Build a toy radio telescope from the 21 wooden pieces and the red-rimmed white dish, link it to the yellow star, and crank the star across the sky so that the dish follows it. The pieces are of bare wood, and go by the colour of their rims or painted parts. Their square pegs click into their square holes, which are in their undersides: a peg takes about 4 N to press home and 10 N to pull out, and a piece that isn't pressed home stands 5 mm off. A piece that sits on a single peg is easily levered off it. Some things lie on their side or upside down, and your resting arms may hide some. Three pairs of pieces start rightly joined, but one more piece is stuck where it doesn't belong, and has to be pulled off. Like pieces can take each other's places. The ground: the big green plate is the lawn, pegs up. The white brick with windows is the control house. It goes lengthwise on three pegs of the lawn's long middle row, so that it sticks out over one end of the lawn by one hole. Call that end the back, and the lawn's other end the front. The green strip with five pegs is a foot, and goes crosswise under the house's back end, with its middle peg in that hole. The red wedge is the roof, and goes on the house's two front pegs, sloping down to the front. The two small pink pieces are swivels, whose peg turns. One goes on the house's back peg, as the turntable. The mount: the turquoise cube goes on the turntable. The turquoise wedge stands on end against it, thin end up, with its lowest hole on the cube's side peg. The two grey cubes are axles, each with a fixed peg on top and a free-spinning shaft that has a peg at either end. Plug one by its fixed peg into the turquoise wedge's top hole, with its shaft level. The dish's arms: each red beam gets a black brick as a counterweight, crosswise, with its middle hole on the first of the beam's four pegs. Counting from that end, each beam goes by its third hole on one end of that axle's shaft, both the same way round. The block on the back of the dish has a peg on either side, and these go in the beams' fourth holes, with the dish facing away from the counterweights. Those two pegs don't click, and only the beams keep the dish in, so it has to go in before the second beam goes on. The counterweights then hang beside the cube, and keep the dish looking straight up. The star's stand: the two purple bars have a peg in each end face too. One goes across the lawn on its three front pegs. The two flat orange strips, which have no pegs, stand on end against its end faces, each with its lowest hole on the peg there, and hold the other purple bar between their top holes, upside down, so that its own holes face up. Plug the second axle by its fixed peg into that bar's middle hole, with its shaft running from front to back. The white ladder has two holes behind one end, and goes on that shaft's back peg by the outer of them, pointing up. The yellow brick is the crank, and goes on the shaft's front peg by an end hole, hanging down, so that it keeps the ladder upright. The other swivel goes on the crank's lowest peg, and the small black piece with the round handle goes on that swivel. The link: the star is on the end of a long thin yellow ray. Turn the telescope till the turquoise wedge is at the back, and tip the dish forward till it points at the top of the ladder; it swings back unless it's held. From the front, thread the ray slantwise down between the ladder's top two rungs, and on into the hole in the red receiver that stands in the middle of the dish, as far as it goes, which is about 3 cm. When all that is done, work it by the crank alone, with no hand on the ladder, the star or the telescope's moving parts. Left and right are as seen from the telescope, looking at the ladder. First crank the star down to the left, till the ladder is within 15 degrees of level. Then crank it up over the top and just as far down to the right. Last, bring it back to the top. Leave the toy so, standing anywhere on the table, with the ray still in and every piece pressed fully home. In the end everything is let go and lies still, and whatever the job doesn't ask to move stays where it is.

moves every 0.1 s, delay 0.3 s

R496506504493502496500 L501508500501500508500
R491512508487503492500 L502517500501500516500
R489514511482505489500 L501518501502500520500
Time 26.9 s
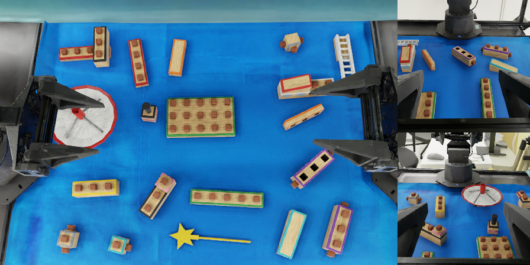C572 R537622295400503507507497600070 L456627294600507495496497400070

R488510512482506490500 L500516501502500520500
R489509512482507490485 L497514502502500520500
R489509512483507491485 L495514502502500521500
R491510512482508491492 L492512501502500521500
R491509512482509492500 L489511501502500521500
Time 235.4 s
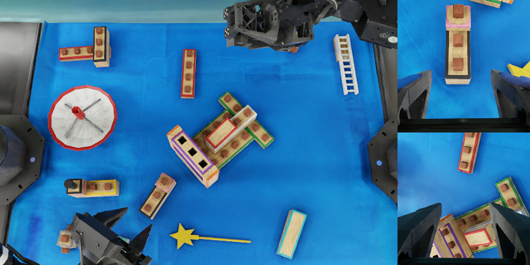C572 R514641338454586521589545511044 L465677264547560565583495444055

R503506504496507502500 L502513510504500502500
R502505505496507502500 L501513511504500502500
R503506504496507501500 L501513511504500502500
R502506504497505501500 L501512510504500502500
R501505502499503501500 L499511508504500502500
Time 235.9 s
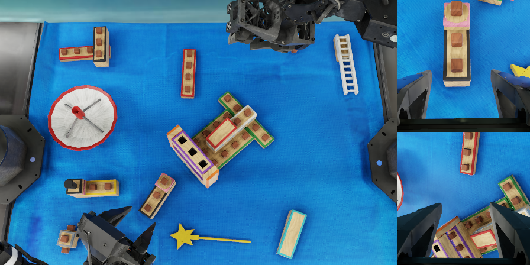C572 R515641339453586521588548501044 L467679265547560565583497444055

R500504502 L497510506504500502500
R500504502 L497509505504500501500
R500504501 L497509505504500502500
R500504501 L497509505504500502500
R500504501 L497509505504501502500
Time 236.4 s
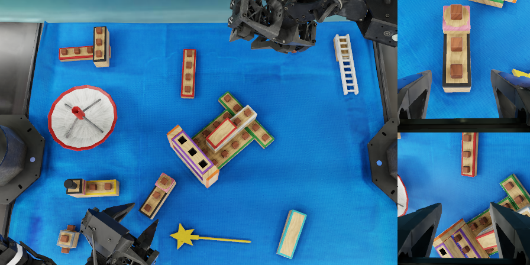C572 R515642340453585522587549496044 L468680266547559565583496444055

R500504501 L497506504503500501500
R500503501 L498504502
R500502501
R500502501
R500502500
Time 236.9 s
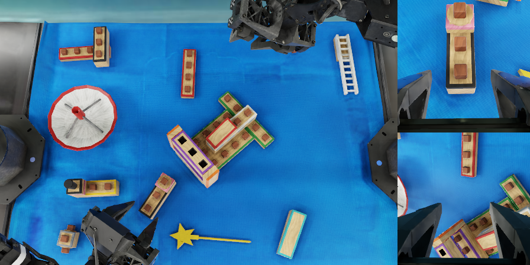C572 R515642340452585522587549496044 L467682268546558567583499444055

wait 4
L503503503
L505506507
L508508510
L509510513
L509509513
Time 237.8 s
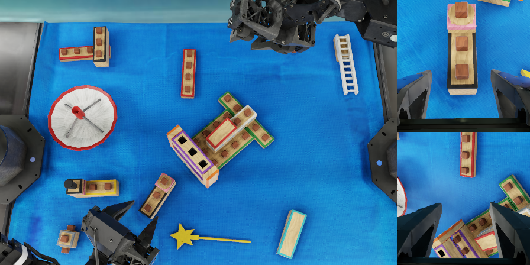C572 R516642340453585522587549496044 L467683268546558567582499443055

L508509511
L506506508
L505505507
L505505507
L504504507
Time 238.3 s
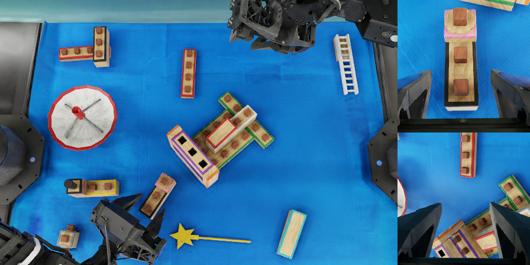C572 R516642340453585522587549496044 L470687273546558567583500444055

L504504507
L504504506
L504504506
L504504506
L503503505
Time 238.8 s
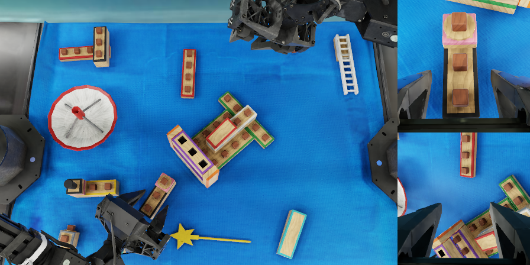C572 R516642340453585522587549496044 L472689275546558567582500443055

L502503504
L501501503
L501501502
L501501502500500500460
L501500502500500500460
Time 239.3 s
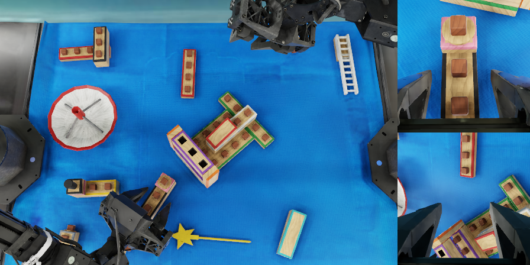C572 R516642340453585522587549496044 L473690276546558567582500443055

L500500502499500500460
L500500501500500500470
L500500501499499500470
L500499501499499500470
hold
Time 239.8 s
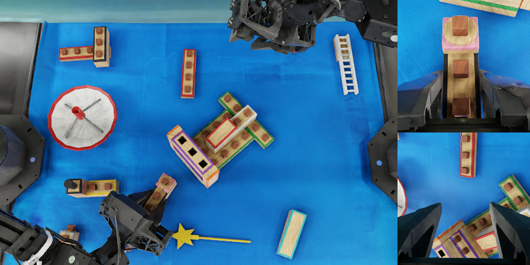C572 R516642340453585522587549496044 L473690276547558567582500443031

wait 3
R510495491500499501500 L500496501
R520489482501497502500 L500492501
R518488483501497502500 L500491501
R520488480502496503500 L500485501
R525490475503496503500 L501479499
R522491476502496503500 L501480498
R519494480502496502500 L502472498498501497490
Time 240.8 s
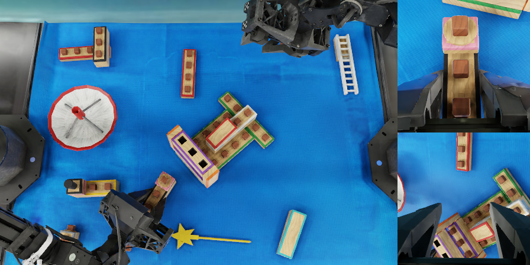C572 R522640336451584522586550498044 L473689277545558567583500444031

R518497483501497501500 L503462497497501495490
R511498488 L503455496494501493490
R504499492 L502453497493500491490
R501501495 L502460497493500492490
R500501496 L501460498493500491490
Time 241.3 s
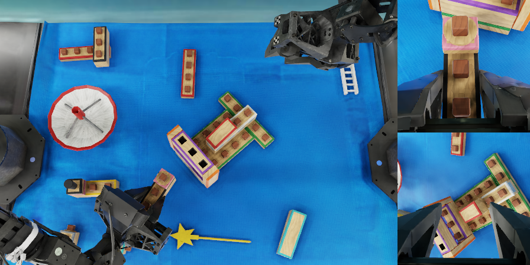C572 R531637328447582523584554502044 L473677276548559565583495444031

R500502497 L500458499492501491490
R500502497 L500457499492501490490
R500501497 L499457502492501490490
L499456504492502490490
L499458504492502491490
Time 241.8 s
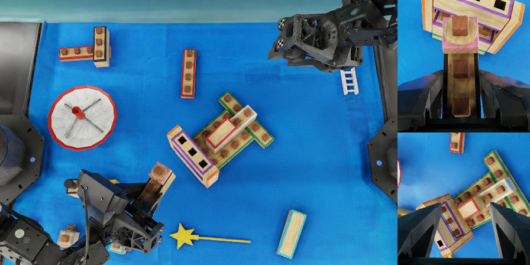C572 R531637327447582522585553503044 L474660276556559558581477446031

L501459507492504491490
L503459510493505490490
L504460511493505490490
L510463515497508492490
L516466519500511493490
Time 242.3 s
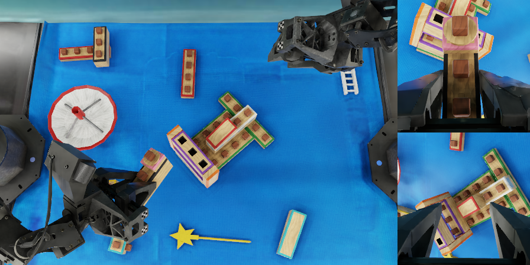C572 R531637327447582522585553503044 L473643279565558549575459449031

L518470519501512493490
L521474522505513494490
L524477523508515495490
L522481520508513496490
L521481523510513495490
